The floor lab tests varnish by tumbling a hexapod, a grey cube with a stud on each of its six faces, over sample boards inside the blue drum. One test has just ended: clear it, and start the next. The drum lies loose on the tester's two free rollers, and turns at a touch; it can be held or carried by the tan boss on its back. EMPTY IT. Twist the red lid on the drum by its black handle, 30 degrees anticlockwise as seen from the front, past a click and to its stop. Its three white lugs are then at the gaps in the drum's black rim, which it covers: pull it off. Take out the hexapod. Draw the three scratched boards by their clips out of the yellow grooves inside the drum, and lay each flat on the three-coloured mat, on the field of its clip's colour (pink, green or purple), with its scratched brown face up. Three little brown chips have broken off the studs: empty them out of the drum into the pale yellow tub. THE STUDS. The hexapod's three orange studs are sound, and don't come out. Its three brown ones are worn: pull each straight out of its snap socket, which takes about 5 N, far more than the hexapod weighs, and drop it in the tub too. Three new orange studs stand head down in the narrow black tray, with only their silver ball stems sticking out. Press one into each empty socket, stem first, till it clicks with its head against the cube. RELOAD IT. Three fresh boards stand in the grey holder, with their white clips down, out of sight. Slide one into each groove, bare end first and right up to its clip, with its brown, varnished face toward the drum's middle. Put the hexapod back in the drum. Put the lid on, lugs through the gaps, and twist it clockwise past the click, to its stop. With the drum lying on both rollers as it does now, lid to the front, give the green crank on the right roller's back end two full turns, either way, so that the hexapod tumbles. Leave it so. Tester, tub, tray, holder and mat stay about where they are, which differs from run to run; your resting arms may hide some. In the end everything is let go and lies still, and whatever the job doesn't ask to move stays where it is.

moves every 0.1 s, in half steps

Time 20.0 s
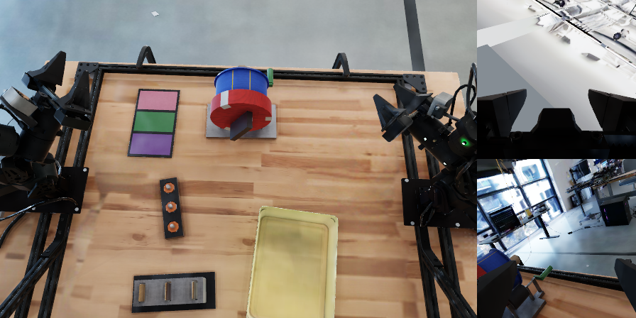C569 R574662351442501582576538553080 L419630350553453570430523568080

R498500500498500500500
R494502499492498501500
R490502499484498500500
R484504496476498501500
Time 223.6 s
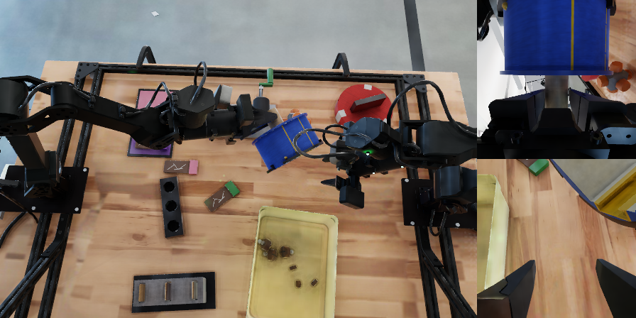C569 R541685313444582511519499598049 L513667341596521518477597509030

L466516623441490488490
L459514620443490487490
L451514613445490487490
L446514604447492489490
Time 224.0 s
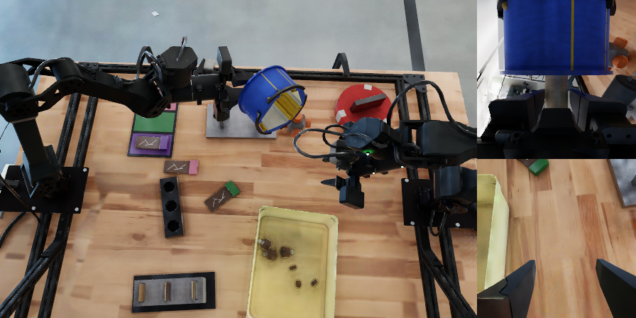C569 R541685313444582511519499598049 L504670365596519519487594469030

L446510590453494490490
L448508574459494491490
L456506559467494492490
L464508544475496493490
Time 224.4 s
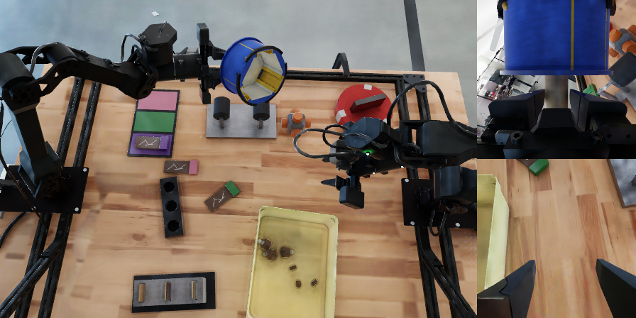C569 R541685313444582511519499598049 L494671379597517518496583445030

L479504526484498496490
L493502509494500499490
hold
hold
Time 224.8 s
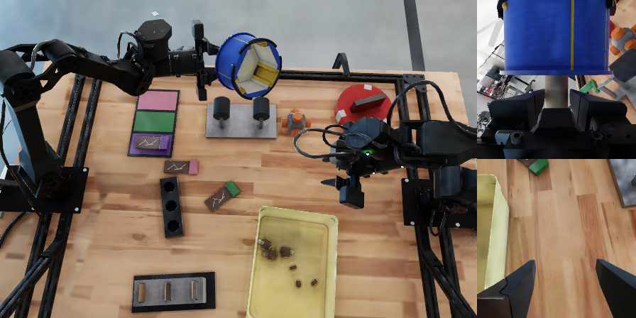C569 R541685313444582511519499598049 L492672381597517518497581441030

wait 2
R478500481499498506500
R455500460498496512500
R444500449500496516500
R464502467501498510500
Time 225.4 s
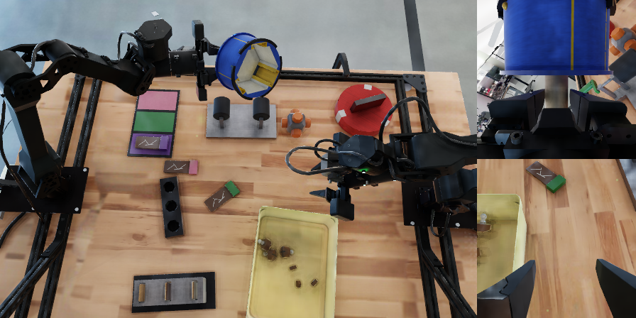C569 R533685306437577510517501599049 L492672381597517518497581441030

R464502469501496510500
R452500462500496514500
R444498449502494518500
R464500467500498512500
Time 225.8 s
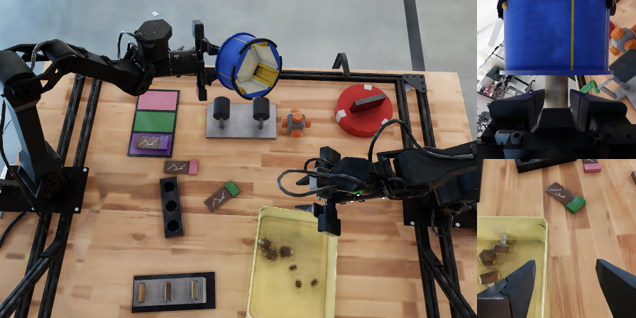C569 R524685298429570509514501599049 L492672381597517518497581441030

R464500467501498510500
R455500460500498514500
R444498451500496518500
R464498469500498512500
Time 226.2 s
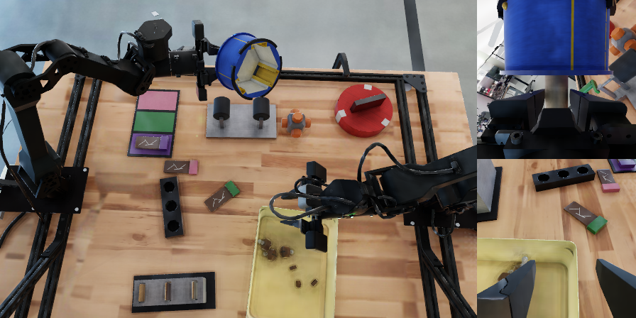C569 R515686291423563507511502599049 L492672381597517518497581441030

R462498467501498510500
R453500460500496514500
R442498450502496518500
R464500467501498510500
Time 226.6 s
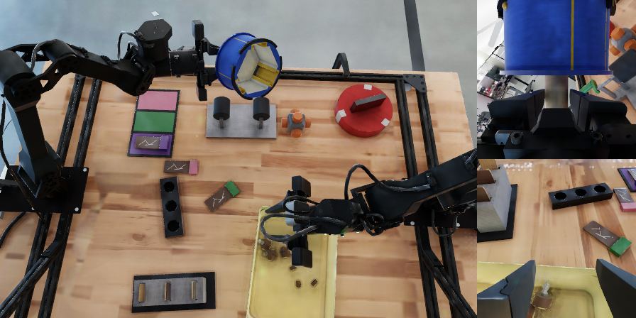C569 R506686283417556506509502600049 L492672381597517518497581441030

R464498467501498510500
R455498460500496514500
R444498449502494518500
R464496469500498512500
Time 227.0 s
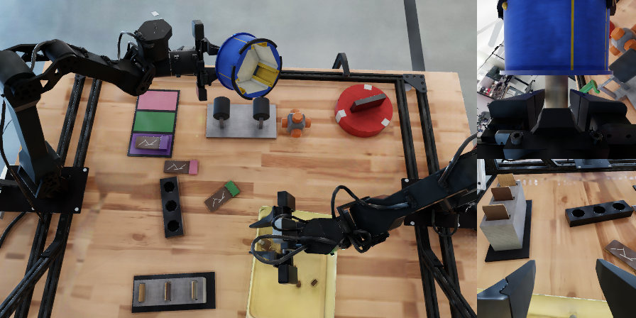C569 R497686275412548504506502600049 L492672381597517518497581441030

R464498469501498510500
R455500460502496514500
R444498451502496518500
R466498467500498512500
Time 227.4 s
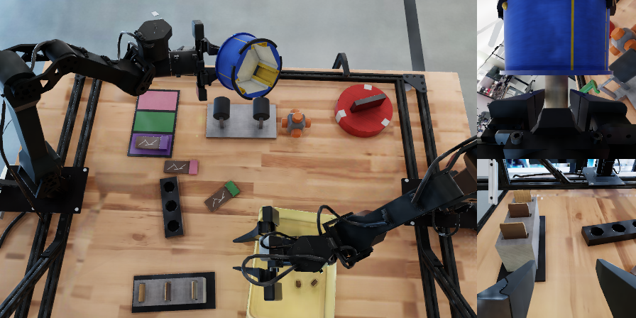C569 R489686268408539502503501600049 L492672381597517518497581441030

R464498469501498510500
R453498460502496514500
R447496453502496516500
R466498467500496512500
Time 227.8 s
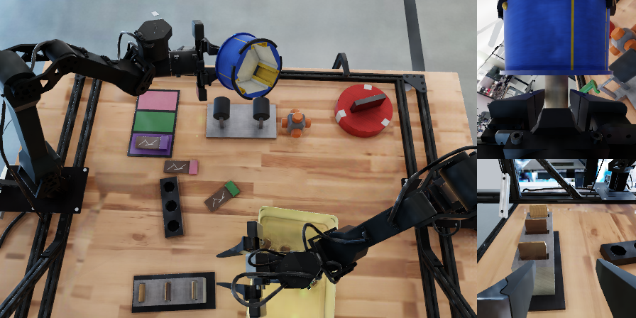C569 R480686260405531500501501600049 L492672381597517518497581441030

R473500476501498508500
R473498476501498508500
R473498474501498508500
R478498479501498508500
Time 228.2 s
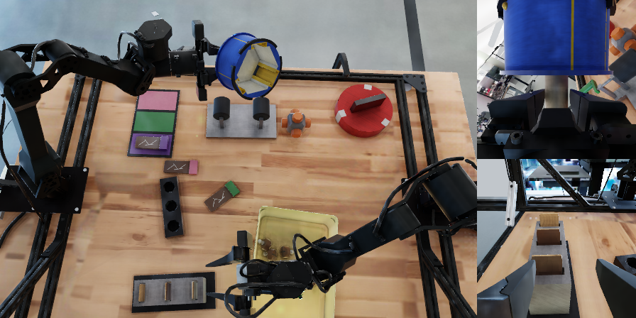C569 R474686256403526499499500600049 L492672381597517518497581441030

R484498486
R487500488499500504500
R489500489
R491500491499498504500
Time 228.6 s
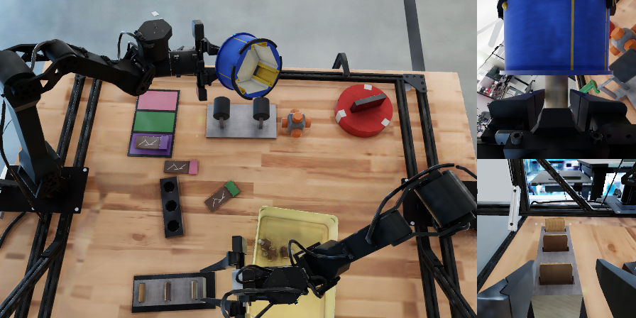C569 R472686254403523499499500600049 L492672381597517518497581441030

R491500493
R491500493
R493498491502500502500
R495502493
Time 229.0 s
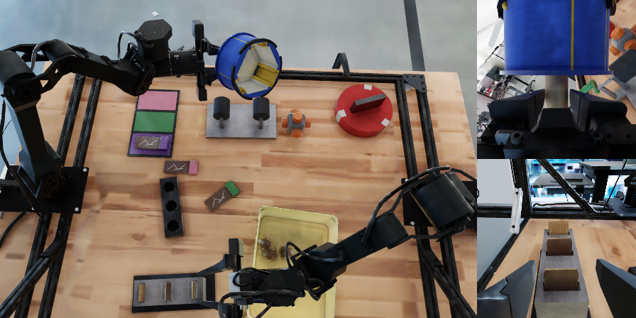C569 R470686252402522498498500600049 L492672381597517518497581441030

R497502496
hold
hold
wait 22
R492514499
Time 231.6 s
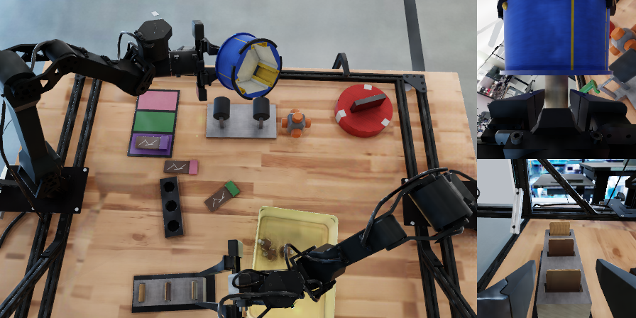C569 R470687252402521499498500600049 L492672381597517518497581441030

R486528498
R482532498
R480530497500498502500
R488518498
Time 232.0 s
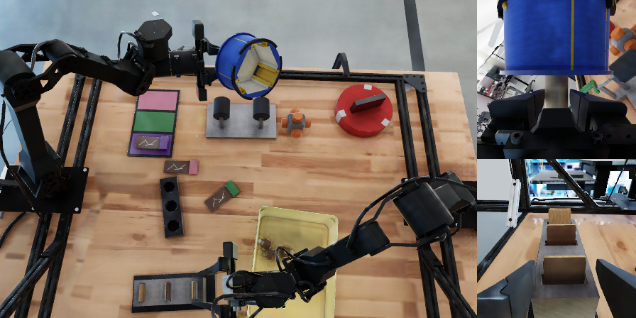C569 R467693252402521499499500600049 L492672381597517518497581441030

R496504498
R498498498500498500460
R498498498500498500460
R500498500498500500463
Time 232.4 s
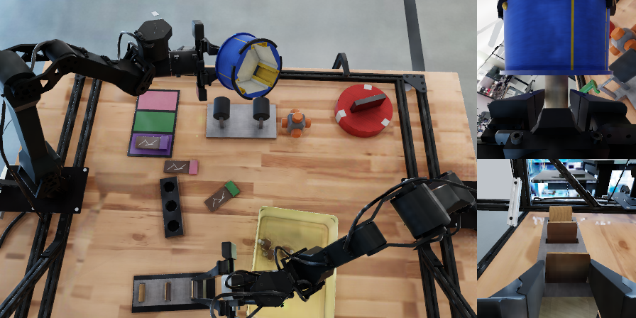C569 R467694252402521498498500600033 L492672381597517518497581441030

R500498500500500500467
R500498498500500502467
R500498498500500502467
R502452500
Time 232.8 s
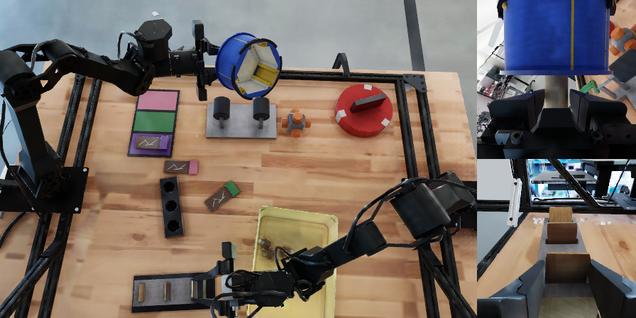C569 R467693252402521498498500600033 L492672381597517518497581441030

R502404500
R507388507501500496490
R510396513501498494490
R526444534502498482490
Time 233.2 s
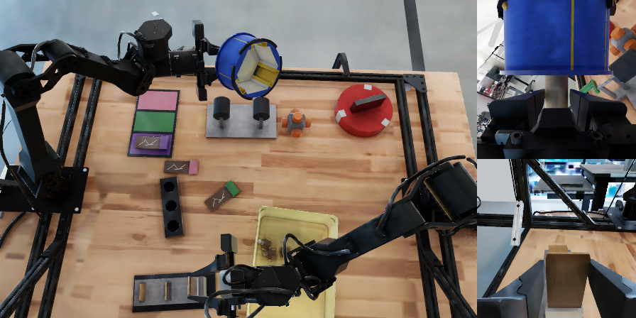C569 R468674254403525498498499600033 L492672381597517518497581441030

R540482551503496474490
R537502545503496474490
R537502545503496474490
R542498550504496472490
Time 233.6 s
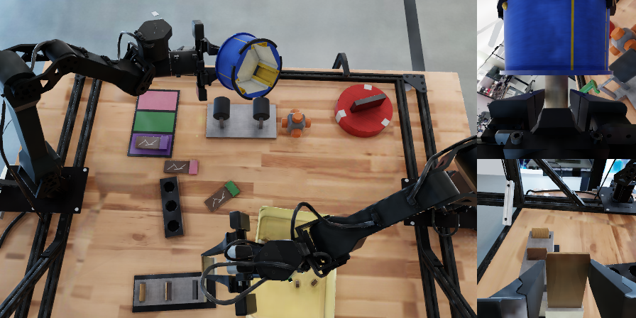C569 R476673264410543497495498600033 L492672381597517518497581441030

R536500547503496476490
R536504547503496474490
R542504552504496472490
R537502545503496476490
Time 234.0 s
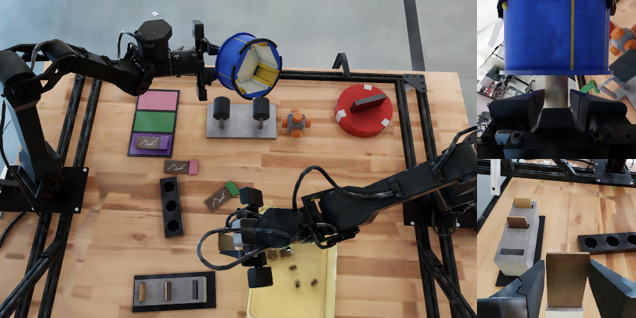C569 R484674274420559496493497600033 L492672381597517518497581441030

R537506545503496476490
R542510550504496472490
R536508547503498474490
R537512545503496474490
